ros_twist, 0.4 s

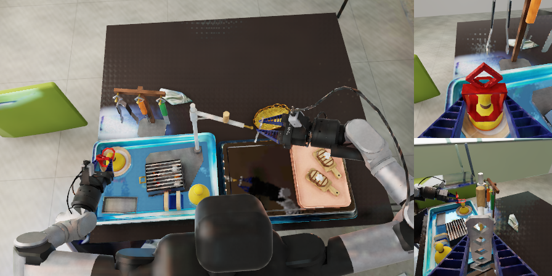R 418 -167 437, 34 91 -25, 94 -35 -1, 32. L 440 425 155, 93 -17 -34, -17 -98 0, 53. Camera 6 25 1356, 38 -2 -92, -7 -100 -1

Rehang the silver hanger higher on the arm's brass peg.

right_twist: {linear: {x: 0.010, y: 0.020, z: 0.002}, angular: {x: 0.00, y: -0.02, z: -0.01}}
right_gripper: {position: 0.000}
left_twist: {linear: {x: 0.000, y: 0.000, z: 0.000}, angular: {x: 0.00, y: 0.00, z: 0.00}}
left_gripper: {position: 0.011}
